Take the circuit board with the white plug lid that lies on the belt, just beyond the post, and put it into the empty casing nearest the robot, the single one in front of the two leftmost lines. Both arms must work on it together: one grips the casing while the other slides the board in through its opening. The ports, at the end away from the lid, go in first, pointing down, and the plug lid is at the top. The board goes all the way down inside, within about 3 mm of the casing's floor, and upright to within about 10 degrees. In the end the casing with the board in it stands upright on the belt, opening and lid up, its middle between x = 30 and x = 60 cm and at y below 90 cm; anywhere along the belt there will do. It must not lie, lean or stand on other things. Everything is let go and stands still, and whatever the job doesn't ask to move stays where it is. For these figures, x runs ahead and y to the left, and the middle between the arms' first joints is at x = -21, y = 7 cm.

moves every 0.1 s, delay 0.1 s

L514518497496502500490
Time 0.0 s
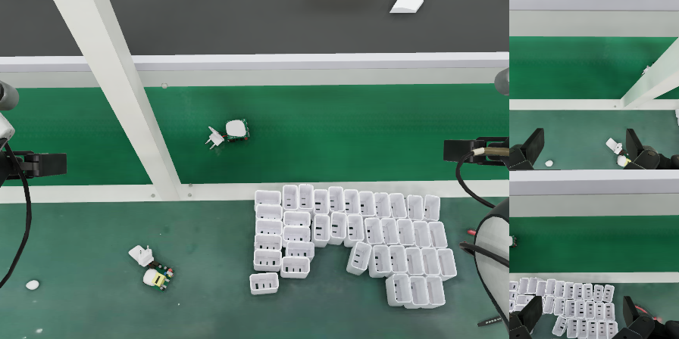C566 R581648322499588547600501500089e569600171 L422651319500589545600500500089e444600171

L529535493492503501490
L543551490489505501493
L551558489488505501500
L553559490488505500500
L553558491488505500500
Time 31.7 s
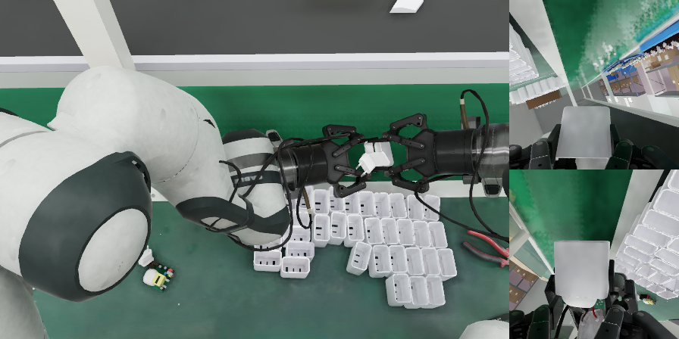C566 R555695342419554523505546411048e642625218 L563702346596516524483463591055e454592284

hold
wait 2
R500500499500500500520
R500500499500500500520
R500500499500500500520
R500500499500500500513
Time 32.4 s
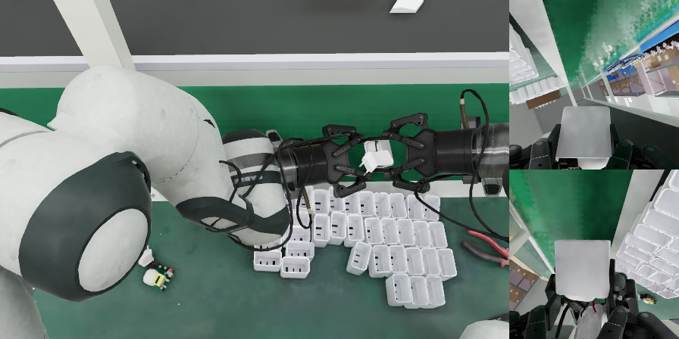C566 R555695342419554523505546411059e642625218 L563702346596516524483463591055e454592284

hold
hold
hold
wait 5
R512491497503500502521
R524483494506500504521
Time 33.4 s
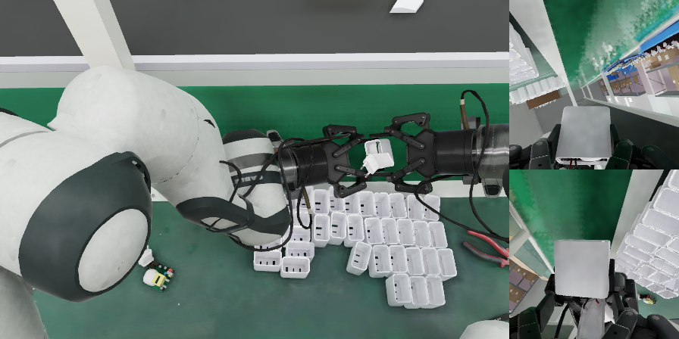C566 R555695342419554523505546411070e642625217 L563702346596516524483463591055e454592284

R537479490508501503518
R545478488508501501509
R539481489507501500500
R538485487506500497500 L500507506497498503490
R538490486505500495500 L501515512494496506490
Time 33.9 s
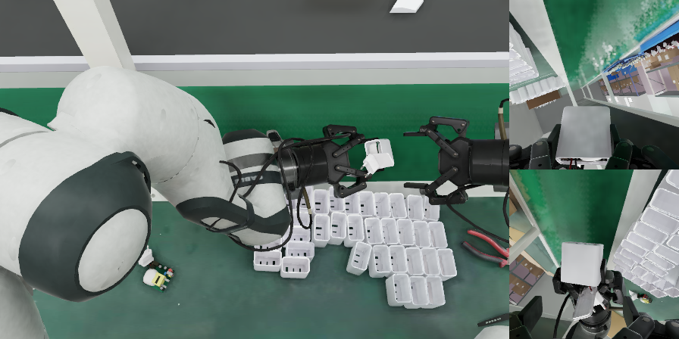C566 R568690337419551528504553415089e639628203 L563702346596516524483463591055e454592284

R540493485504500493500 L502521518491494509490
R530496490503500493500 L505527524488492512490
R519498495501500495500e493493492 L508532528486491515490
R508499500500499497500 L509536531484490516490
R502500503 L509538533484489517490
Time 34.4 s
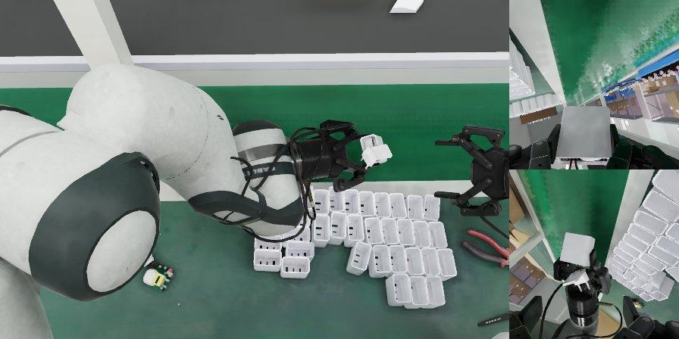C566 R579688332421553531506557418089e634628194 L562709352591531528481472594055e457594285

R501500504 L508539532483489517490
R501500504 L507539531483489517490
R502501504 L506539528483490517490
R502502503 L506538526484490518490
R502502502 L505537524484490518490
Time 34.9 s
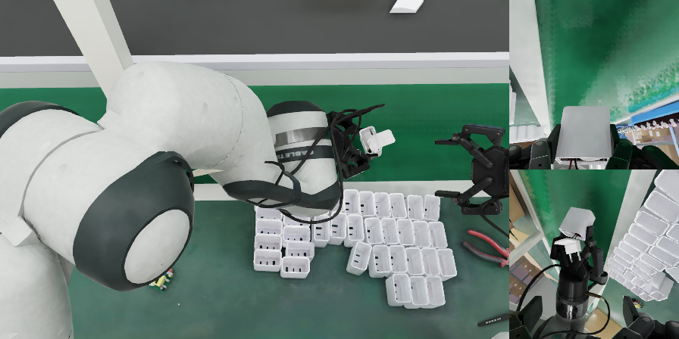C566 R579687332421553531507557418089e634628194 L564720361578555529473488595055e463600289

R502502501 L505535522485490517490
R502502500 L504527518490492512490
R501502499 L503525516492492509490
L501524514494493508490
L501520511495495507490
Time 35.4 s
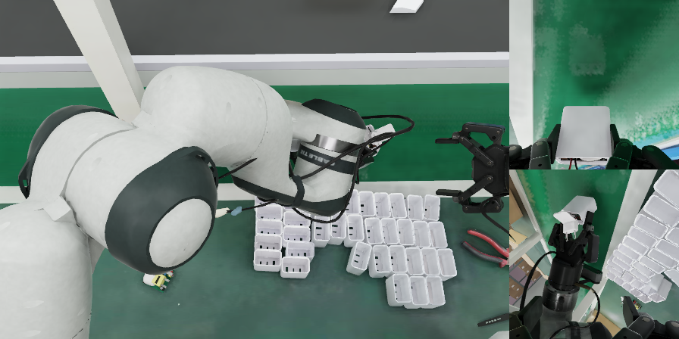C566 R580688333422555530508557418089e634627195 L565729366565572525466498594055e468608293

L501518508497496506490
L500516507499497504490
L499515506500498504490
L498516506500498503490
L498516506501499503490
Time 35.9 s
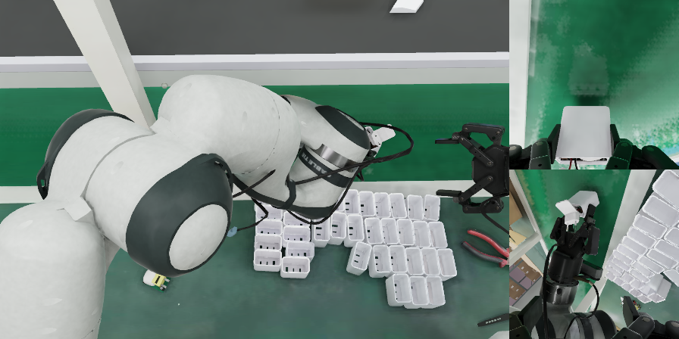C566 R580688333422555530508556418089e634627196 L566734368561576524462502593055e471611294

L499517506
L499514506
L499511506502500502490
L499508506502500502490
L499506505502500502490
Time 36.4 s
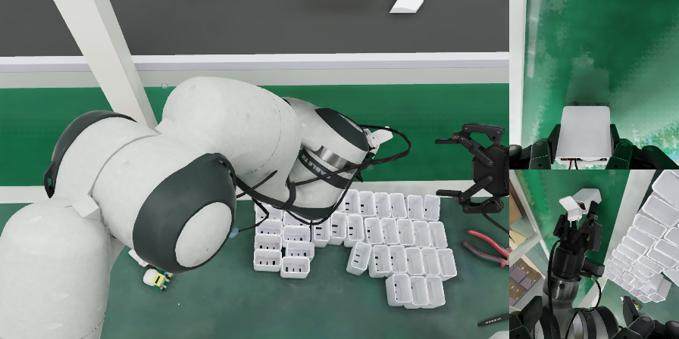C566 R580688333422555530508556418089e634627196 L566737368561576523461503592055e472613294

L499506505502500502490
L499506504502500502490
L499506504502501502490
L499505503
L500503502
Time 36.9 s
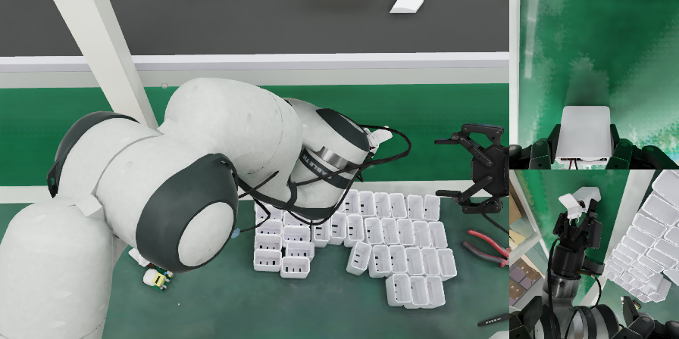C566 R579688333422555530508556418089e634627196 L566738369560576524461502592055e472614295

L499502502
L499502501
L499502501
L499502501
L499502501
L499502501
L499502501500500500525
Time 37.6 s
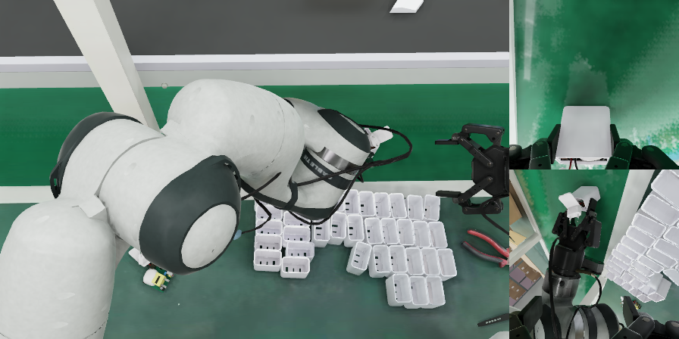C566 R580688333422555530508556417089e634627195 L566738369560577524462500592055e473614295

L499502501500500500525
L499502500500499500525
L499501499500500500518
L501498498500500500509
L502496498
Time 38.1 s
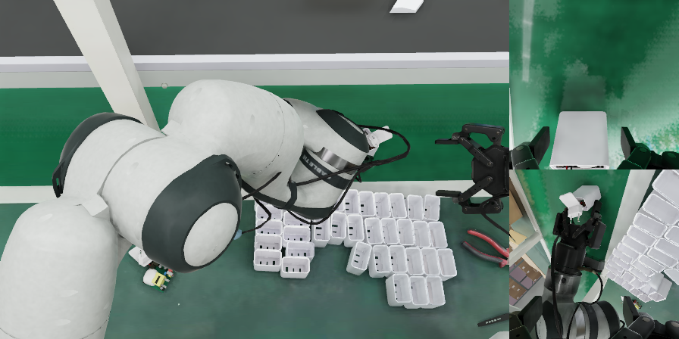C566 R580688333422555530508556418089e634627195 L565739370559577525462500592080e473615295

L502495498
L501496497
L500497497
L500497497
L499497498
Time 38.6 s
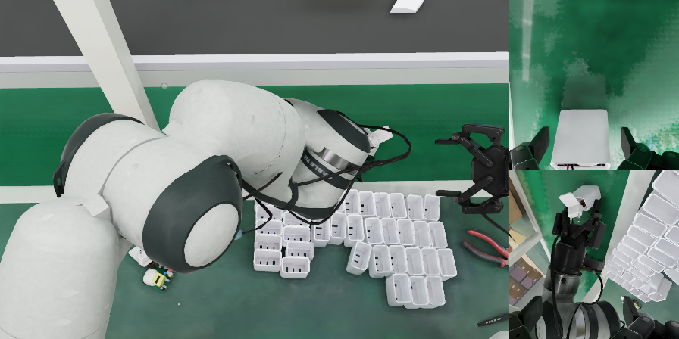C566 R580688333422555530508556418089e634627195 L566739370559577525462500592080e473615295

L499497498
L492489495
L485482492
L479474486
L475469480
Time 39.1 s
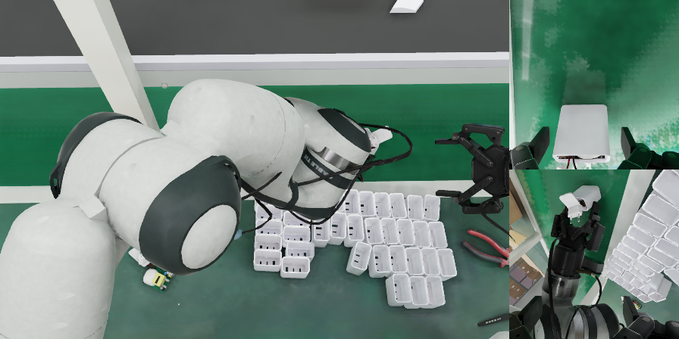C566 R580688333422555530508556418089e634627195 L565736369559577525461499592080e472613294

L473466470
L473465462
L479475467
L484484477
L489493487
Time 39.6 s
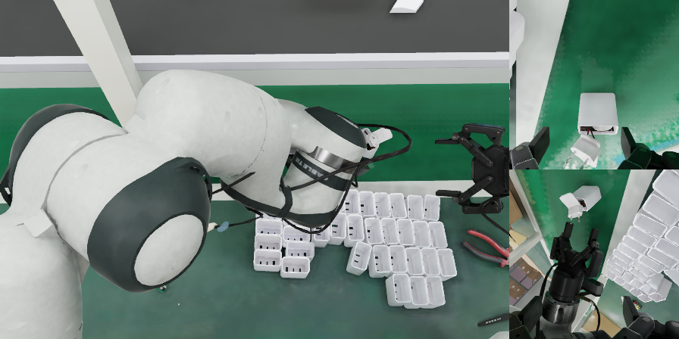C566 R580688333422555530508556418089e634627195 L559726361559576526461500592080e466602289

L492499493
L495501496
L496501497
L498499498
L499498499
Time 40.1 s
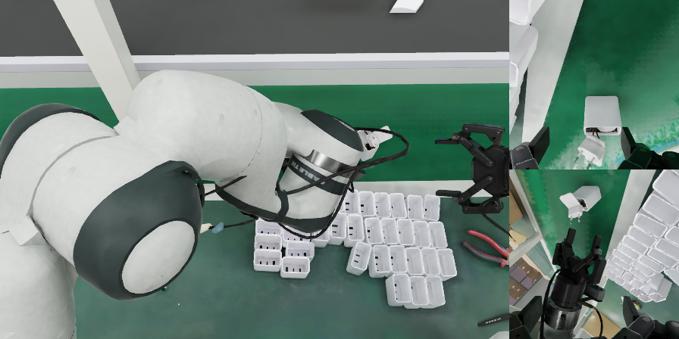C566 R580688333422555530508556418089e634627195 L556725359558577525461499592080e465600287

L501498499
L501498499
L502499499
hold
hold
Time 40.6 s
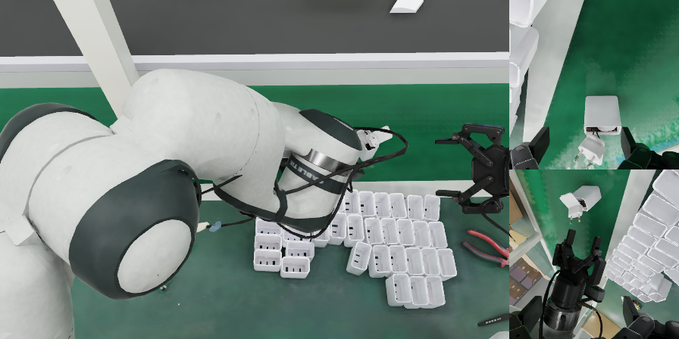C566 R580688333422555530508556418089e634627195 L556725359559577525462499592080e465599287

hold
hold
hold
hold
hold
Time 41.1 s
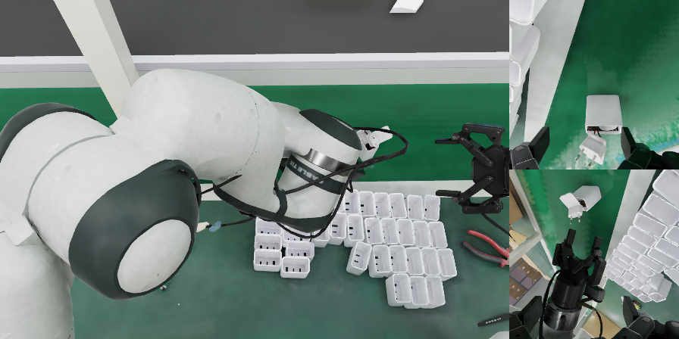C566 R580688333422555530508556418089e634627195 L557724359559577525462500592080e464599287

hold
hold
hold
hold
hold
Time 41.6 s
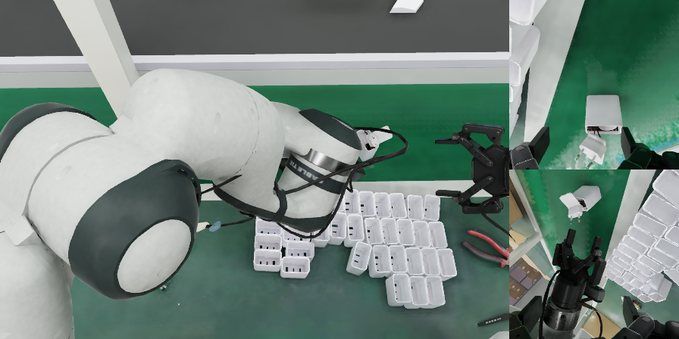C566 R580688333422555530508556418089e634627195 L557724359559577525462500592080e464599287

hold
hold
hold
hold
hold
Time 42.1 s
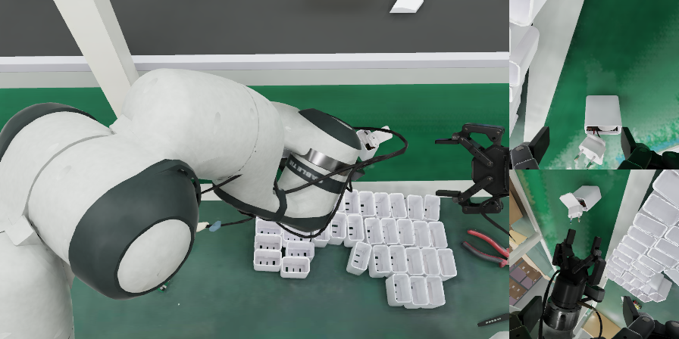C566 R580688333422555530508556418089e634627195 L556725359559577525462500592080e464599287

done
